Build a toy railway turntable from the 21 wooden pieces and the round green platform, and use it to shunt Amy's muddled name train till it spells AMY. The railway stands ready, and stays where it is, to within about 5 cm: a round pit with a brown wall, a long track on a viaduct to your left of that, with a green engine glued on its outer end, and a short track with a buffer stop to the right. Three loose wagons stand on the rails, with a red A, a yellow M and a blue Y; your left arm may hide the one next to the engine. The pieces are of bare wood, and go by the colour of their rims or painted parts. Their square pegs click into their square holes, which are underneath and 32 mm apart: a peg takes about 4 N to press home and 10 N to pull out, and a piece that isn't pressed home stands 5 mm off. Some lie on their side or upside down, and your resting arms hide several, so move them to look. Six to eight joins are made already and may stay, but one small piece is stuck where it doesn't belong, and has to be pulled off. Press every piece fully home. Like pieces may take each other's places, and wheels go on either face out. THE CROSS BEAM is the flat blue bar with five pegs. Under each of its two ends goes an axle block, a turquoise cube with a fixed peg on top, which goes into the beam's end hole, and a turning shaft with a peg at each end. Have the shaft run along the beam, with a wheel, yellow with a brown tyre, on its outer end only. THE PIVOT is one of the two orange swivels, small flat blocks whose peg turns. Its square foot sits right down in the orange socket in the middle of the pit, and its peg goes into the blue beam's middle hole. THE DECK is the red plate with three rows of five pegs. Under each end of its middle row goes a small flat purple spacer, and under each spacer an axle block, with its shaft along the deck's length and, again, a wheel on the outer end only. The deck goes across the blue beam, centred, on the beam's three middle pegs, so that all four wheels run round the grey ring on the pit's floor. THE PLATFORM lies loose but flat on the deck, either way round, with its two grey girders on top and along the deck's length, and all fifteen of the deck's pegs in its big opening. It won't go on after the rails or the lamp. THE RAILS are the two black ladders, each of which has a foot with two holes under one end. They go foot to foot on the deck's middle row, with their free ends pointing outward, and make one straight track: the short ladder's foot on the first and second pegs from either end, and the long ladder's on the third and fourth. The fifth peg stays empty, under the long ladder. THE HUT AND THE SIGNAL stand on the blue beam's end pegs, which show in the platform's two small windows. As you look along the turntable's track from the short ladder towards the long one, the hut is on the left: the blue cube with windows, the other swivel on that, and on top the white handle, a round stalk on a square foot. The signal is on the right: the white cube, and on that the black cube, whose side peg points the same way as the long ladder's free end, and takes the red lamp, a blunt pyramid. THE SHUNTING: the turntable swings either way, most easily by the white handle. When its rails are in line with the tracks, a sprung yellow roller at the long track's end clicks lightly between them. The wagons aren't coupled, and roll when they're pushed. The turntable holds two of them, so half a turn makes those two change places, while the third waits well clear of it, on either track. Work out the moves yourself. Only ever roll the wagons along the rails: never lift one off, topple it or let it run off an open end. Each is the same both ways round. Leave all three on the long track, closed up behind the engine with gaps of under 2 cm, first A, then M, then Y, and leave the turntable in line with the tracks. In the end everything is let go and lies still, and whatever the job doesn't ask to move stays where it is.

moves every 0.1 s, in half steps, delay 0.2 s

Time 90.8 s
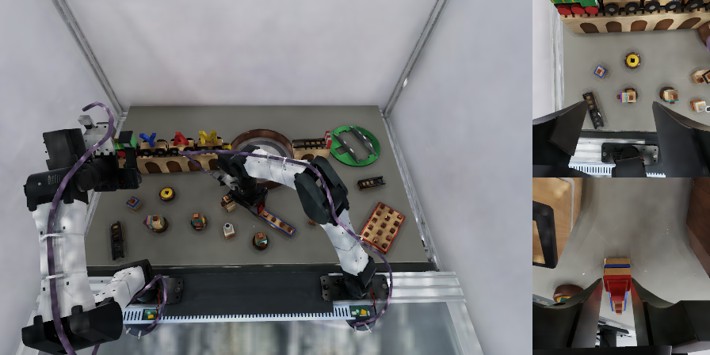C558 R494721354502600501555498584031 L406661349499571571600499503084

R498498501501500502487
R501498502500500500487
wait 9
R495476497499500503490 L562460537523532480500
R491452492495500506490 L623418573547566462500
R456412505501504537490 L666394576560592452486
R424376517505506570490 L688378565570608449486
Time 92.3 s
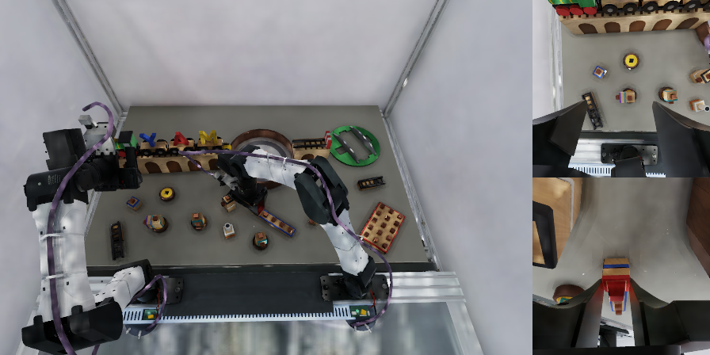C558 R494720354502600500555499584031 L410659351507567574600494496084

R413336525510508600490 L683386529569612451475
R411300536516508621490 L678396499568616456485
R429282528522500625490 L667416465565618459481
R441282520526492624490 L659422440566618463491
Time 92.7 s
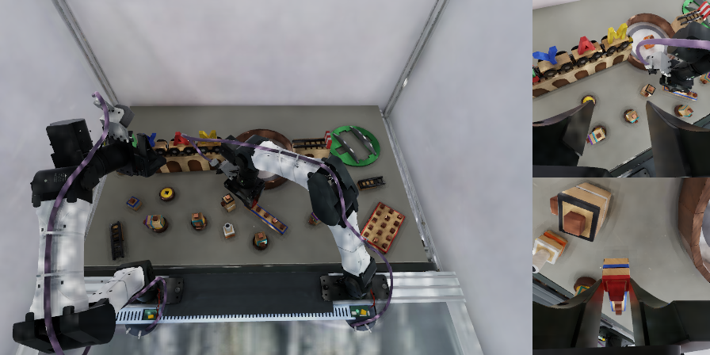C558 R487704357470595503556515581031 L434647359556538574583480448057

R458284500533480620490 L648430410563616466493
R472282486541472617490 L641436387561614468500
R490280461551462612490 L621448379551602474500
R503276442563454608490 L602464378539590477500
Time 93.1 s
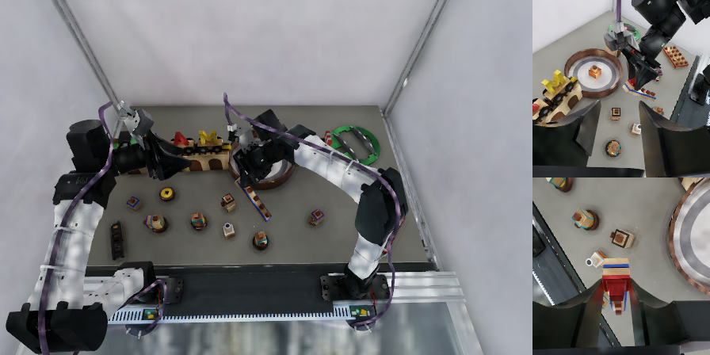C558 R485677359426567512543532584031 L457641352591511540541487410048

R515290414573448599490 L562478416523558487500
R524308394578446589490 L529492453510532493500
R523348386573450572490 L507494483503512497500
R523378390566458557490 L503498495499504498500
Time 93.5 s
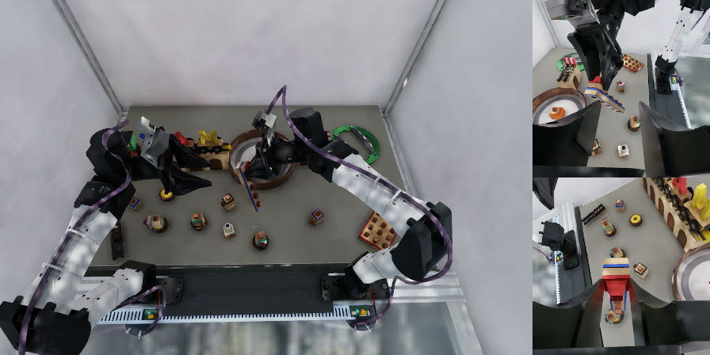C558 R488652349404525510516522596031 L470638338600499507507499400048

R513424429543472537490 L510502499
R505460463525486519490 L521502502496498501500
R500480485514492510490 L530504503
R496492493508496506490 L536502501
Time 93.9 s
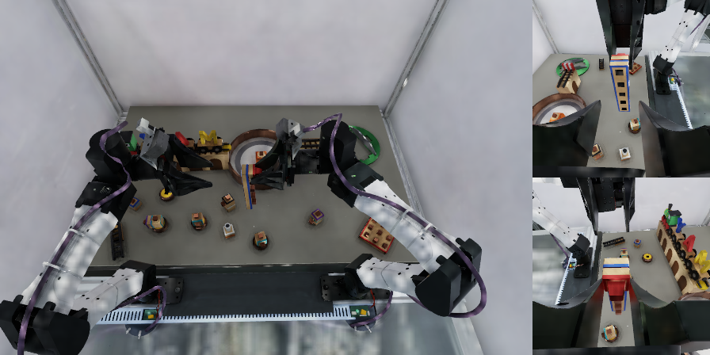C558 R492640338400503499499502600031 L470637338600498506506501400048

R496492493506496506490 L534502502496500501500
R496492495506496506490 L536502501
R496490495508496506490 L526500504
R498490494508496506490 L516496505
